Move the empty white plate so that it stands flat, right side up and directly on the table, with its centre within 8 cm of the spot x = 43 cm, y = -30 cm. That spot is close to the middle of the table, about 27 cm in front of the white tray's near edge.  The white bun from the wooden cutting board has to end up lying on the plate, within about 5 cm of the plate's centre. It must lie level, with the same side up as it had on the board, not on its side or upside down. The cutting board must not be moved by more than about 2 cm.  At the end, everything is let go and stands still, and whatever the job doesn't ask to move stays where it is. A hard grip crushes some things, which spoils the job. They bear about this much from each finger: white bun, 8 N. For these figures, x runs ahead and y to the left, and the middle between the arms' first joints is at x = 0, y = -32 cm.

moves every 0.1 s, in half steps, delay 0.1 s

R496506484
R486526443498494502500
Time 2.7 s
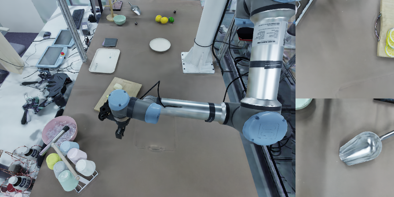C554 R487700736501600508489492599087 L470699346494599512527490596088

R474556376496486502500
R469588292490478505500
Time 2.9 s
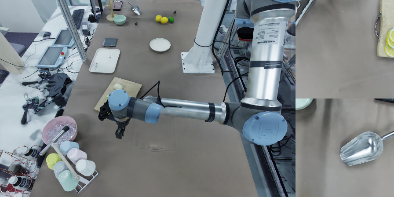C554 R486701734501600508488492599087 L470699346494599512527490596088

R475578314490480503500
R491600250484476504500
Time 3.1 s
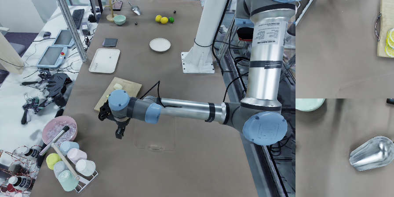C554 R484705724500600507484493599087 L470699346494599512527490596088

R501576307488482501500
R526598238480476500500
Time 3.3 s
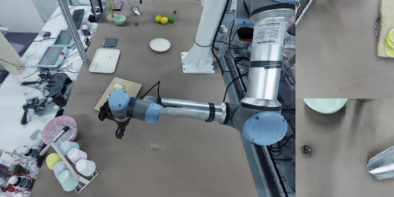C554 R483711711499600504480495598087 L470699346494599512527490596088

R528574294484482500500
R563594224476476496500
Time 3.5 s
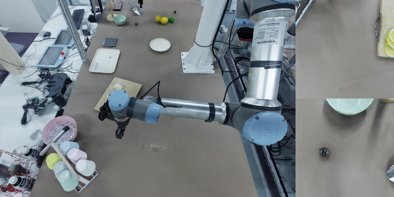C554 R484716697499600501476499597087 L470699346494599512527490596088

R557570285480482498500
R601584225471478493500
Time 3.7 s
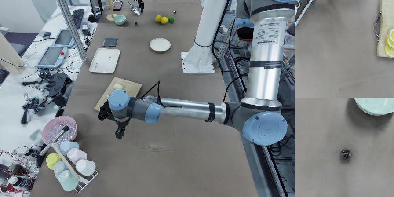C554 R486721683499600497471503596087 L470699346494599512527490596088

R586562289475484494500
R631566240469480489500
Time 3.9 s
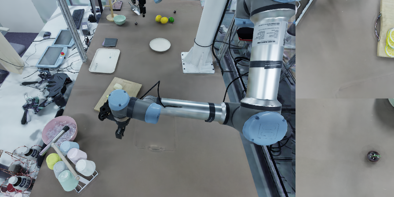C554 R491726668500600492468508594087 L470699346494599512527490596088

R607548302475484490500
R646546268470482485500
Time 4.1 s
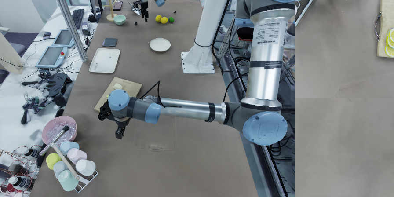C554 R497730654502599486464514592087 L470699346494599512527490596088

R616532328477486488500
R644528311472486485500
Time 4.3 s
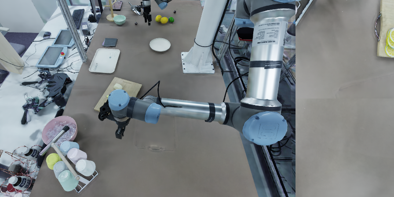C554 R504733641505598481461520590087 L470699346494599512527490596088

R649520320472486483500
R636514348476488484500
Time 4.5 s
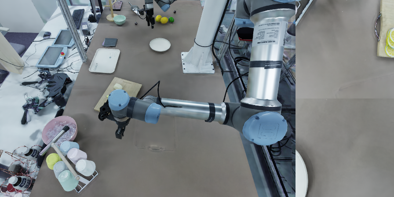C554 R512735630509597476460525588087 L470699346494599512527490596088

R602508389483492488500
R566504433489496491500
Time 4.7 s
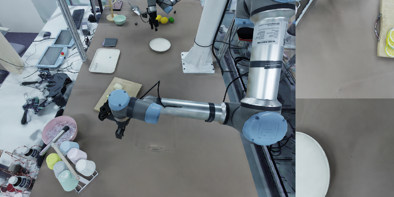C554 R521736621513595471458532585087 L470699346494599512527490596088

R537500464493498495500
R518500482
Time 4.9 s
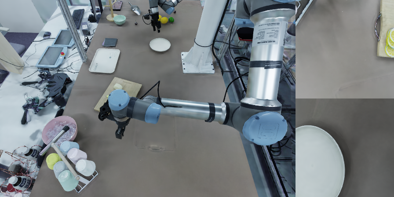C554 R525736616515594469458535584087 L470699346494599512527490596088

R509498491
R505498493
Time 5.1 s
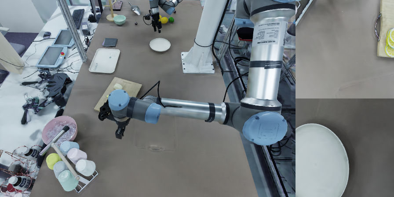C554 R527736615516593468458536584087 L470699346494599512527490596088

R502498496
R502498498
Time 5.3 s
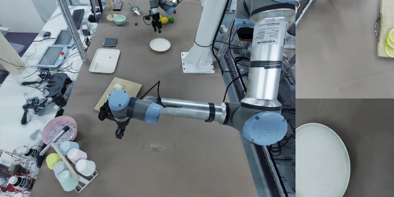C554 R527736614516593468458536583087 L470699346494599512527490596088

hold
hold
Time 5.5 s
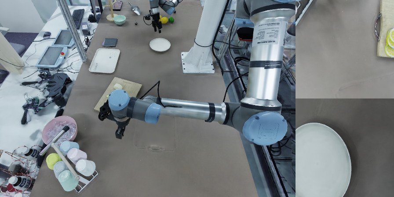C554 R527736614516593468458536583087 L470699346494599512527490596088

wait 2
R491508495502500500460
R485514487502500500460
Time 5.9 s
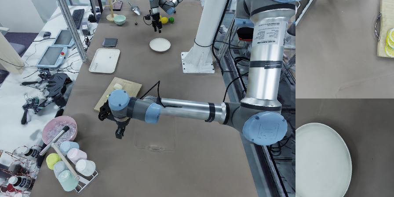C554 R527736614516593468458536583087 L470699346494599512527490596088

R476520480502500500460
R472526477
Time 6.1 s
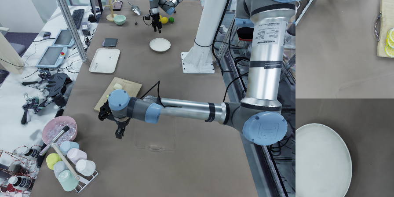C554 R527736613516593468458536583081 L470699346494599512527490596088

R469528473500500502470
R471528473500500502485
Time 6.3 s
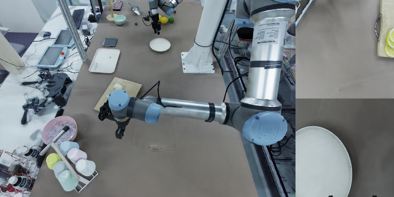C554 R525738612516593468458536583054 L470699346494599512527490596088

R473530473
R477530474
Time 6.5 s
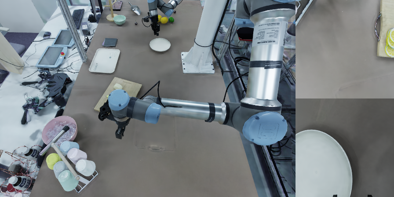C554 R523739610516593468458536583046 L470699346494599512527490596088

R482532476
R484530479
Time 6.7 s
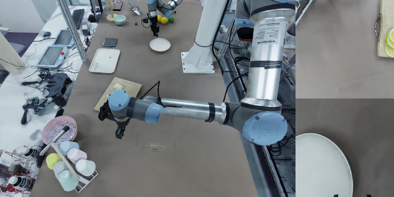C554 R522741609516593468458536583045 L470699346494599512527490596088

R488528481
R490528485
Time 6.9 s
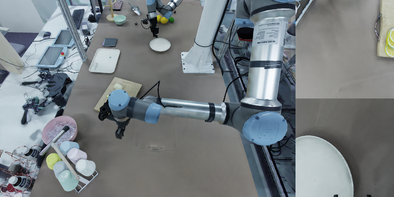C554 R521743607516593468458536583045 L470699346494599512527490596088

R495526486
R497522490
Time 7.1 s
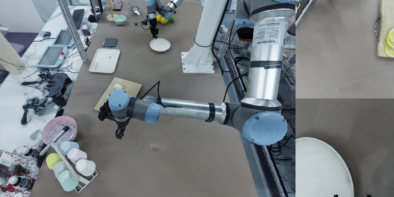C554 R520744606516593468458536583045 L470699346494599512527490596088

R497516492500500500460
R498510496500500500460
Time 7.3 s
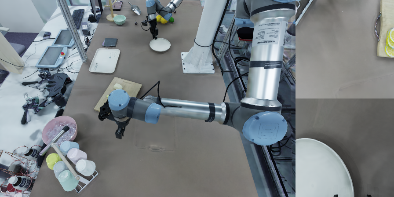C554 R520746606516593468458536583045 L470699346494599512527490596088

R498506496500500500460
hold
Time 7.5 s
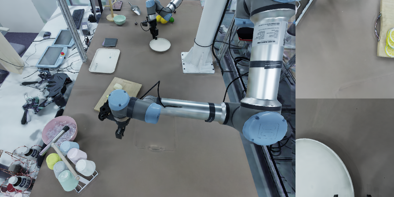C554 R520746605516593468458536583039 L470699346494599512527490596088

R500502498500500500468
R500502500500500500482
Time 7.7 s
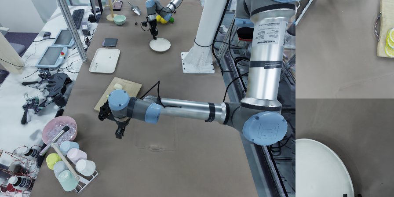C554 R520747605516593468458536583011 L470699346494599512527490596088

R500500500500500500495
R500500500500500500495
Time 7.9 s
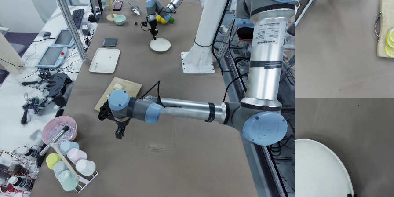C554 R520747605516593468458536583004 L470699346494599512527490596088

hold
hold
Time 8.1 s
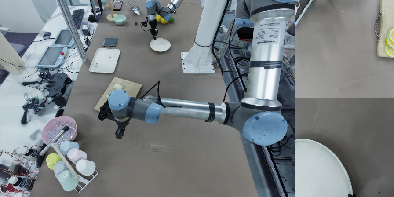C554 R520747605516593468458536583002 L470699346494599512527490596088

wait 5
R500488500
R500476500
R500464500
R498456502
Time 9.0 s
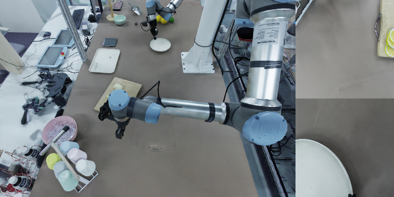C554 R520746605516593468458536583002 L470699346494599512527490596088

R498462502
R498472502
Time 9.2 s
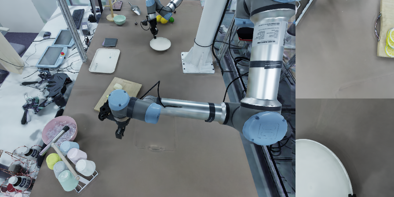C554 R520743605516593468458536583002 L470699346494599512527490596088

R498482502
R498490502
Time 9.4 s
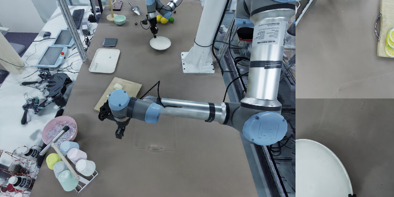C554 R520741605516593468458536583002 L470699346494599512527490596088

R498494502
hold
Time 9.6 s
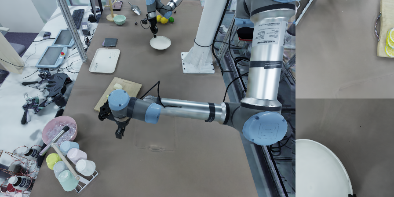C554 R520741605516593468458536583002 L470699346494599512527490596088

hold
hold
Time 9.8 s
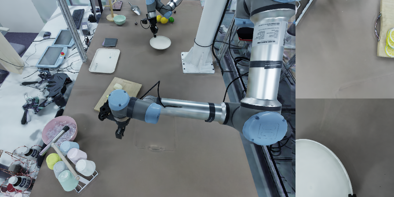C554 R520740605516593468458536583002 L470699346494599512527490596088

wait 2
R488506477502504500498
R456516420502512500498
R416522338502524500498
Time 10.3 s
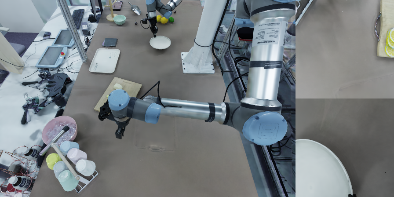C554 R519740605516593468458536584002 L470699346494599512527490596088

R381522251502534500498
R398516279500530500498
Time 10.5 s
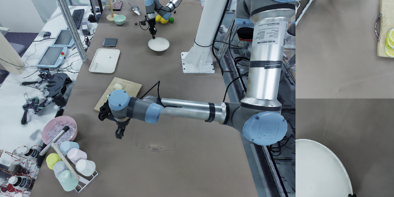C554 R515742597514594468462535585002 L470699346494599512527490596088

R394502241500534500498
R427496306500524500498
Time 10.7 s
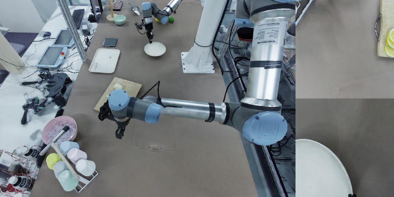C554 R508743582512594467468535588002 L470699346494599512527490596088

R429486292498526498498
R444482321498522498498
